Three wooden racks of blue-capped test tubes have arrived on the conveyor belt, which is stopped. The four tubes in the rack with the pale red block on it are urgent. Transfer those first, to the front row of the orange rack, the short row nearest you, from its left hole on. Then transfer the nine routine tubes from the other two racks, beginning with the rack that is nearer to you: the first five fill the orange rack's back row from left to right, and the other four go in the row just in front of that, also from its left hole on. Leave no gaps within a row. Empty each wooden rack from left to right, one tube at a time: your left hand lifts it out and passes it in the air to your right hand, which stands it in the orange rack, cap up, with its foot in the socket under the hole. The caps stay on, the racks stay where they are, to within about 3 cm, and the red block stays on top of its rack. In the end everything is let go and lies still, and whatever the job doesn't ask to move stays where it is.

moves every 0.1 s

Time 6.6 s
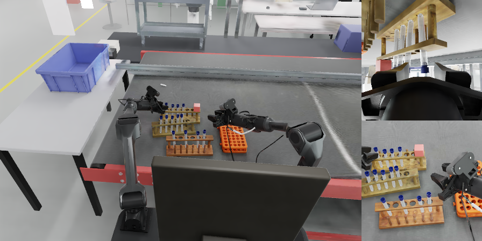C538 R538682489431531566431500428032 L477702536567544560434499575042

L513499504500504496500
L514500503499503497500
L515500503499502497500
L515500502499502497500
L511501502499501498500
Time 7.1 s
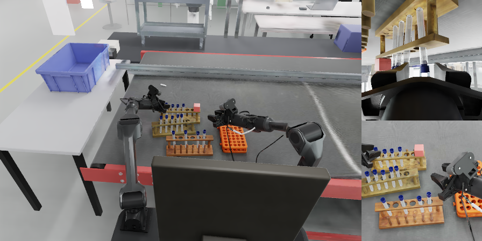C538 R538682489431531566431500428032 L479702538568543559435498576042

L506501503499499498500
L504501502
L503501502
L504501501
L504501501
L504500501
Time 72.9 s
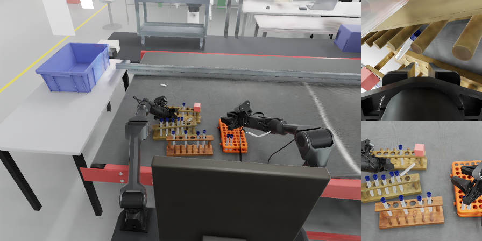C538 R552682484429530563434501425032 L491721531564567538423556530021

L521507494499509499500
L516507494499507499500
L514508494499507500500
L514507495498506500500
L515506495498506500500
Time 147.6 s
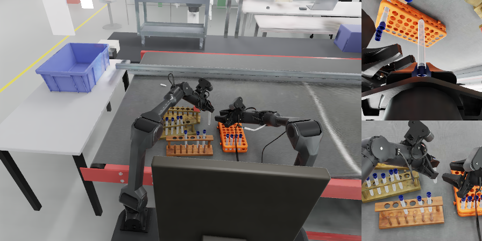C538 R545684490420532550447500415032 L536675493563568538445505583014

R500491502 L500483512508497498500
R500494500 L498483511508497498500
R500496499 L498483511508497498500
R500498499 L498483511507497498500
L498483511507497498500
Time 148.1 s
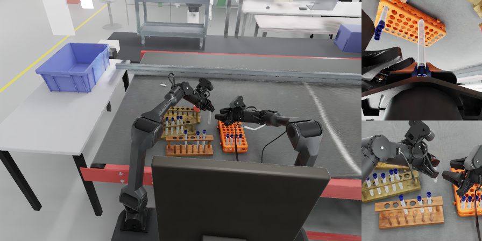C538 R545682490420531551447500415032 L536674494563568539445504583014

L498485510507497498500
L499489508505497498500
L499492505504498498500
L499494502
L499496500
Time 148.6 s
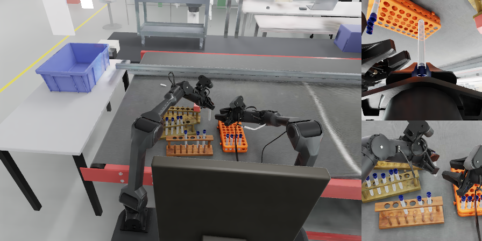C538 R545682490420531551447500415032 L536672496563564544443500582014

L499498499
hold
hold
hold
hold
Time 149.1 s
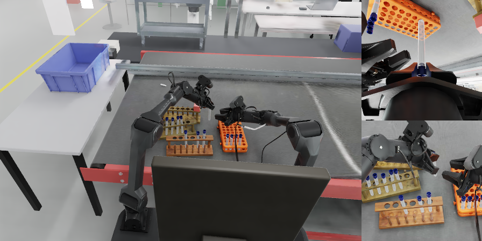C538 R545682490420531551447500415032 L536672496563564544443500582014

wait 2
R493499503 L500499500499500502500
R485498506 L500499500498500505500
R478497511 L500499500498500504500
R475500515 L500504499498500504500
R478503516 L502508499498500503500
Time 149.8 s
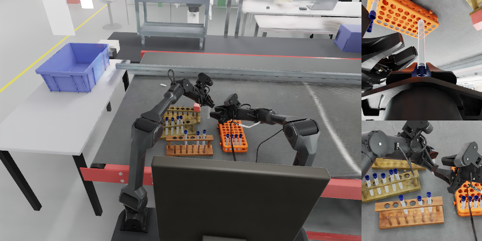C538 R537680493419530550448501415032 L535669496561565545442498582014

R482504515 L502508499498501502500
R490504511 L502508499
R496503507 L502507499
R499503505499501499475 L502505500
R500502504499501499475 L502503499
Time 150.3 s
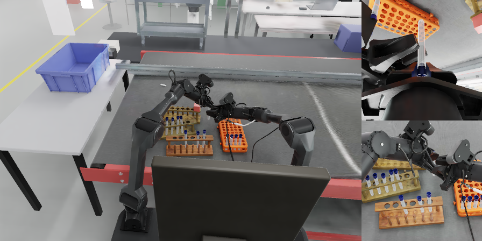C538 R534681495419530550447500415015 L535671496561567543443499582014

R500502503499501499488
R500502502
R500502502
R500502502
R500501502 L501500499499500500523
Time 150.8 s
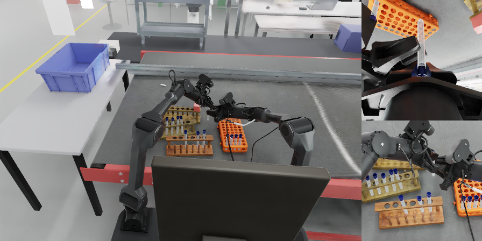C538 R534681496419531550447500415011 L535671496560567543443498582019

R501501502 L501500499499500500523
L501500499500500500512
hold
L498499502
L498500502
L491497498
L484494493
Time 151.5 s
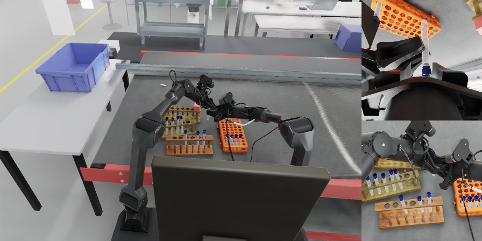C538 R534681496420532551446500416011 L535672495560568542443499582036

L474500487
L467506484501501499500
L472507488
R505501505501501500490 L474513490502503499500
R510501512 L473519489502504499500
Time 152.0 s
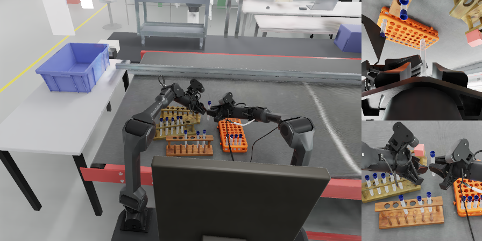C538 R534682497420532551446500416011 L524675489561568541445500583036

R511502514500502500504 L475522488501504499500
R518503523500504501500 L474524488501504498500
R522503528500505501490 L473526487500504498500
R524503530500505501490 L475525486500504498500
R525503531499505501504 L475526485500505499500
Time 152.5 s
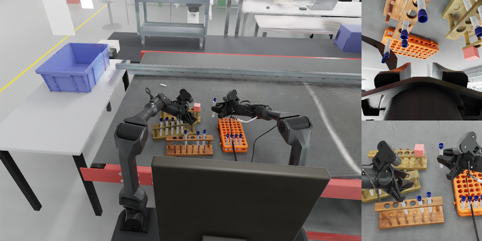C538 R542684507424532557441501420011 L513684483564566539449499586036

R525503532499505501500 L475527485499505498500
R525502532499505501490 L476527484498505498500
R526505532500505501490 L478529483498506498500
R526507531500506501504 L480531481497506497500
R524508528500505501500 L484530481496507497500
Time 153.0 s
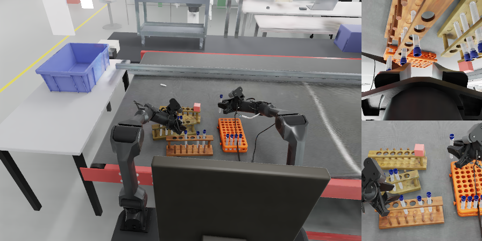C538 R553688521429533562435501424011 L501694479565566539452495588036

R518513521500504501490 L494526484496506496500
R512515514 L502520488496505496500
R507515509501502501504 L507518489495505496500
R505510507 L507517491494504496500
R505504505502501502490 L507517491493504496500
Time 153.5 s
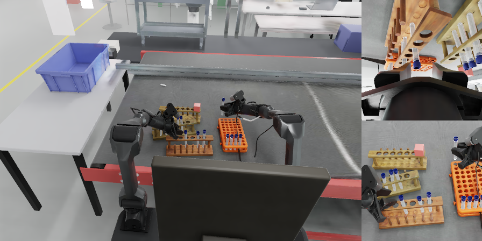C538 R557697526431534564432501426011 L499699478565565539454493588036

R504503503 L507515490493504496500
R502502501501500502504 L507512490493503496500
R501502499 L507511490493503496500
R500501498501500503490 L507510490493503496500
R500502498 L508510489493504495500
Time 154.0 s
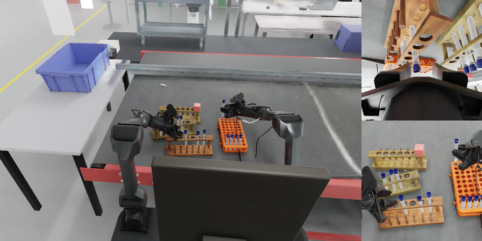C538 R558700528432534565432501427011 L499701478565565539453495588036

R500503498501500502504 L507508489494504496500
R500501497 L505504491496503497500
R500497497501499502490 L503501494498502498500
R499495497 L502500497
R499493497501499503504
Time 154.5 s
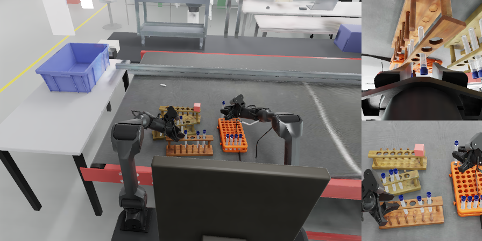C538 R558703528432534565431501427011 L501702476569564534456499590036

R499493497
R499493497501499503490
R499494497
R500494498501500501504
R500495499
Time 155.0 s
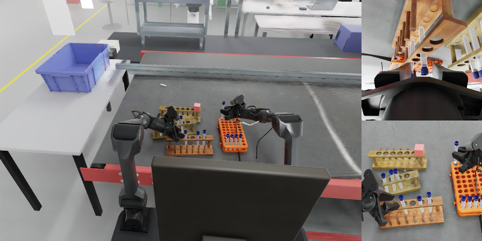C538 R558703527431533564432500427011 L501702476569564534456500590036

R500494499501500500490
R500495499
R500497500
R500499500500500500504
hold
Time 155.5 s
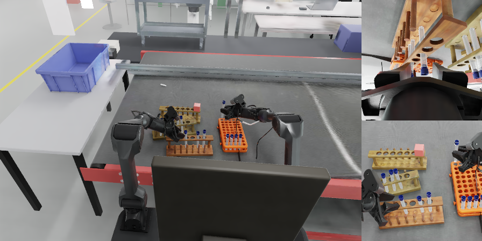C538 R558701527431532565432500427011 L501702476569564534456500590036

R500500500500500500490
R501502499 L501501503
R502505498501500501504 L503503505500499501500
R502506498 L503503507
R502507499501500501490 L505501508
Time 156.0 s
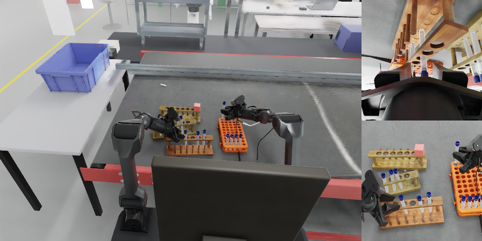C538 R558702526431531565432501427011 L501704476568565533456501590036

R501509499 L507499509
R500510499500500501504 L508497508503499501500
R499512499 L508496509503498501500
R499514500499500501490 L509496509502498500500
R499515500 L508495509
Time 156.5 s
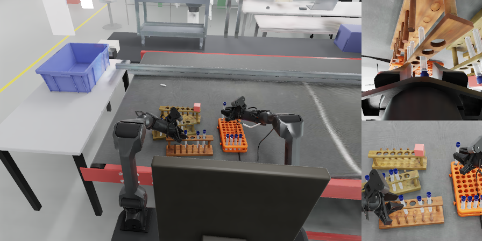C538 R559703526431529566431501428011 L504705477568565533456500590036

R499515500499499501504 L508495509
R499515500 L508495509
R498515500499499500490 L508495508
R498515499 L506494506
R498516499498499501504 L505494503502500500500
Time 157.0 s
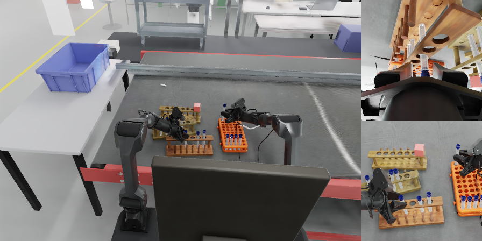C538 R559706527431529566431502428011 L506705478568565533456501590036

R498515499 L504494503
R498517499498499500490 L503494503
R498517499 L503494503
R498514499499499501504 L503494503
R498515498 L503494503
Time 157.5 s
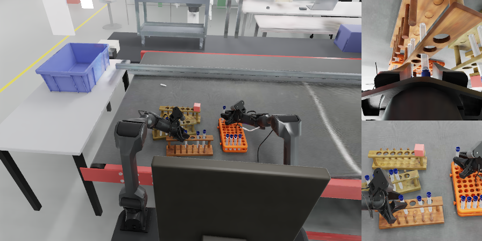C538 R559710527431530566431501428011 L507705478569565532456501590036

R498515498499499501490 L503494503
R498514498 L501494503
R498514499499499500504 L500496503
R497514499 L499497503
R497513499499498501490 L499497502
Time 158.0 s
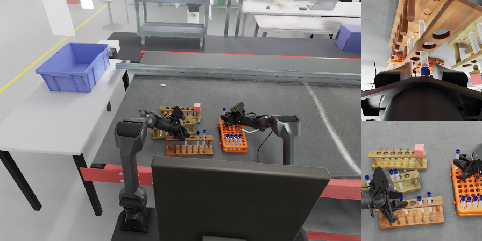C538 R559713527432530566431501428011 L507704479569565533456500590036

R497511499 L500498501
R497508499499498501504
R497505499
R497504499500499501490
R497504499
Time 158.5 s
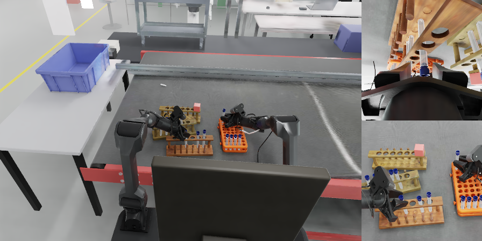C538 R559715527431530566431501428011 L507704479568565534456500590036

R497504499500498501504
R497503499
R498502499500499500490
hold
R499499500501499500504
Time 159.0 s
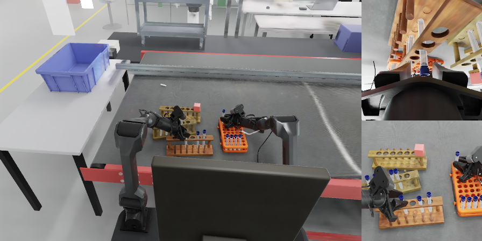C538 R559716527431530566431500427011 L507704479568565534456500590036

hold
R499499500500500500514 L500500500500500500474
R499499500500500500513 L500500500500500500474
R499499500500500500507 L500500500500500500487
hold
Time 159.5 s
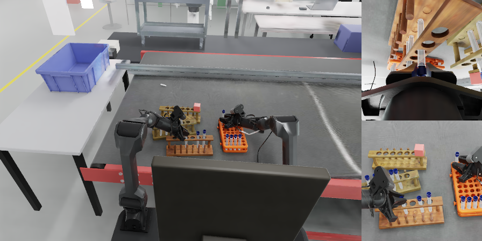C538 R558716526430530565431500427023 L507704479568565534456500590014

hold
hold
R507498495 L499491500500500500506
R513496490 L499481500
R518483484 L500468499
R520469481 L500460497
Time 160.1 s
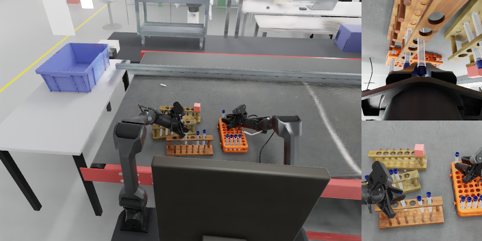C538 R562713524431530565431500427023 L507697480568564535455498590014

R515454478500499500500 L500457496
R509447475 L500457496
R496454465498496501500 L499455493
R486465457497494500500 L499453489
R482479456496494500500 L508460493499498499500
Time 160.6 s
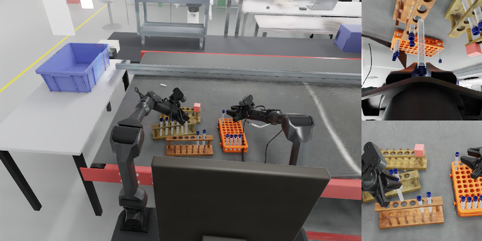C538 R563692512427529562436503423023 L507677477568565533457499590014

R480486459496494500500 L517469499499497499500
R481491464496495501500 L521478505499496499500
R482493467496496501509 L527489514499495498500
R483494468496496501509 L532499522499493498500
R484496470496497500500 L533505527500493499500
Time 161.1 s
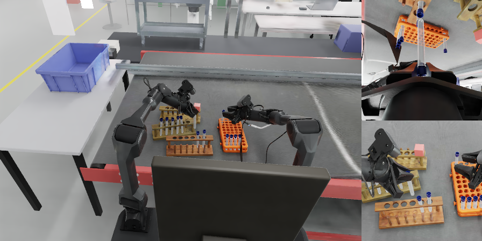C538 R555683496421529554444504417032 L518669478568565533456501590014

R487499476495498500500 L534504532501491499500
R490502482495499500500 L535502534502491498500
R494505487495500500500 L532499533503491498500
R497509494495501501500 L529498531504491498500
R500511499495502501500 L526496529504492498500
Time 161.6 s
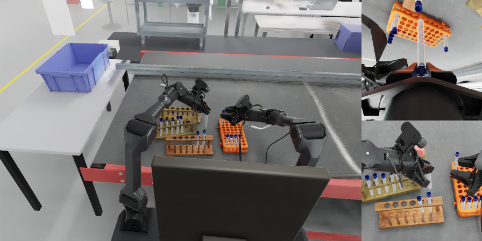C538 R551679489418529550449504414032 L532672486565567535450503587014

R501513502495503501500 L522494527505493498500
R501513503495503500500 L518493525505493498500
R501512503495503500500 L514492522506494497500
R502512504495504501500 L508491518506495497500
R502511504496503500500 L506489517507495497500
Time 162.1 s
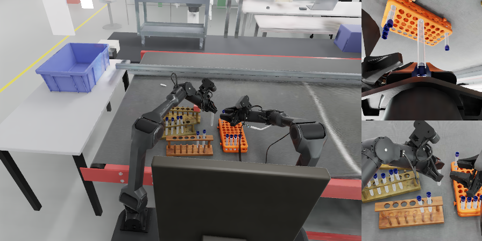C538 R550680488418530549449502414032 L539674490564568536447504585014

R502509505497503500500 L506488517507495497500
R502506505498503500500 L507487517507495497500
R501505503 L507487518507495497500
R501503502 L507487517507495497500
R500502501 L507487516507495497500
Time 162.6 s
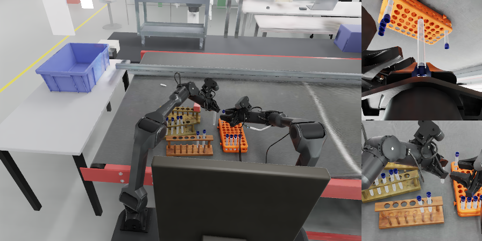C538 R551682489420531551446501416032 L542674492563568538445504584014

L504488514507496498500
L502487513507496498500
L500486512507497497500
L499486511507497497500
L499486511507497497500
L499486511507497497500
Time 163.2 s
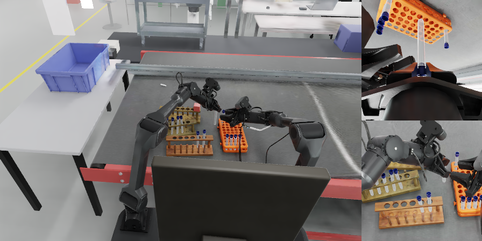C538 R551682489420531551446500416032 L543674493562568539444504583014

L499487510507497497500
L499489508506498498500
L499492505504499499500
L498495502
L498496500
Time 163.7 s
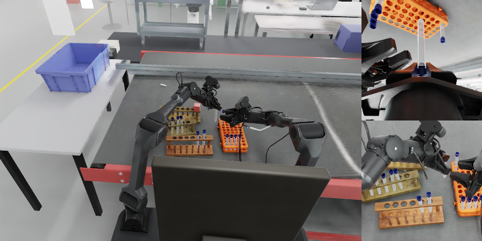C538 R551682489420531551446500416032 L544672495563565543443501582014

L499496500
hold
hold
hold
R494499504 L500501500499500501500
R488497508 L500501501499500502500
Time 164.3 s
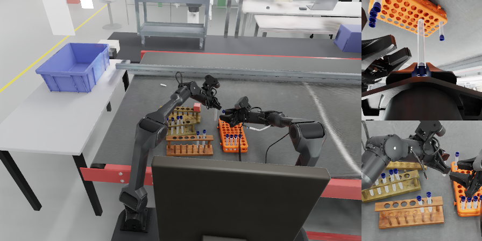C538 R550682489420531551447500415032 L543671496563564544443499582014

R483496513 L500501500498500503500
R481494516 L501504499497500504500
R482494515 L501507498496500504500
R484495513 L502508498497500503500
R490495509 L503507497497500502500
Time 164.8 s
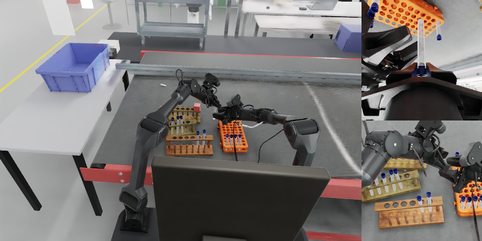C538 R542683494420532550447500415032 L542670496560566544443498582014

R496494506 L503506497
R500493504 L503506497
R501493503 L502505498
R501493502501500501475 L501503499
R501493502501500501475
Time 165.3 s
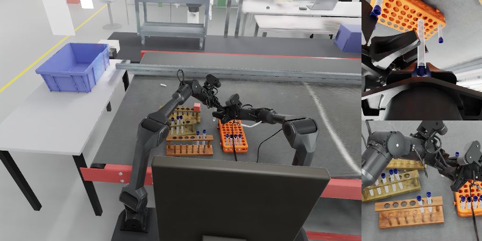C538 R541683495420532550447500415015 L543671496560568543443499582014

R500495502501500500488
R501496501
R501497501
R501497501
R500498500 L501501499500500500523
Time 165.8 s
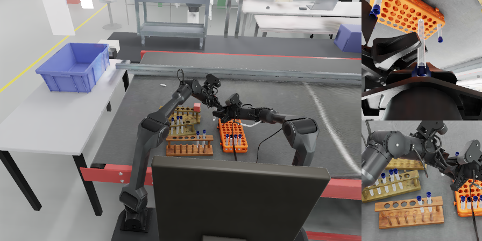C538 R541682495420532550447500415011 L543671496560567543443498582019

R500498500 L501501499500500500523
L500501500500500500512
hold
hold
hold
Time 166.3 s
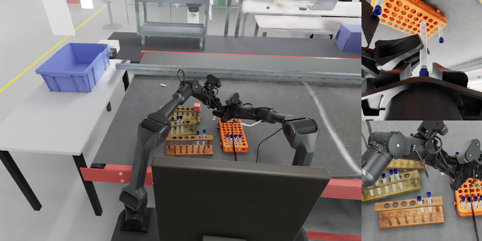C538 R541681495420531551447500415011 L543671495560568543443499582036

L491497496
L483494491
L475500487501503498500
L470507484503506497500
L473511487503507496500
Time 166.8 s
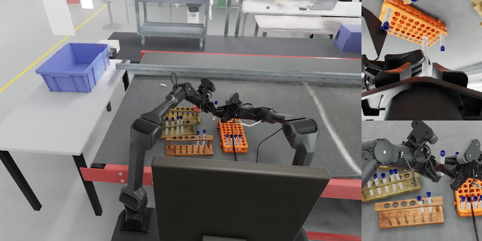C538 R541682495419531550447500415011 L535674489562568539446500584036

R505501505500501500490 L475516489504508496500
R510501509500502500490 L476521489503509495500
R514501513500503500504 L477525487503510495500
R519502519500504500500 L477526486502510495500
R523504524500504500490 L477527485502511495500
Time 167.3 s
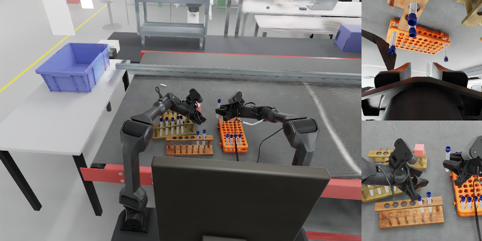C538 R546682500422531554443501418011 L524685484569564534457499590036

R526505526499504500490 L478527484501511495500
R528505528499505500504 L480529483500512494500
R529505529499505500500 L482530480499513494500
R527504527499505500490 L486528478498513493500
R528505528499505500490 L496525481497511493500
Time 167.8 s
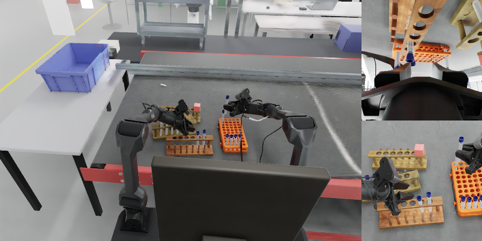C538 R558684512427532561436501423011 L513696481573561531466494594036

R529506529499505501504 L504522485496509494500
R527506527500505501500 L509520487494508494500
R520517522500504501490 L509514488493506494500
R513526518 L509509489493505494500
R507525514501501500504 L508504489494504494500
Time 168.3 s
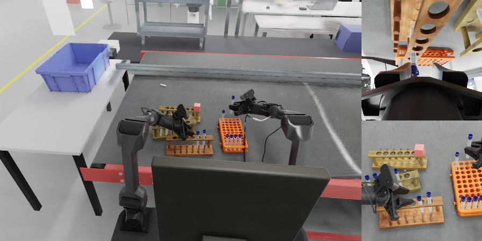C538 R567692521431534564432499427011 L513701479575560528469493595036

R501522511 L508504489494504494500
R497516508502500501490 L508504489493504494500
R494513506 L508503489494504494500
R494511505502500501504 L507502489494505495500
R493508503 L506500490496505496500
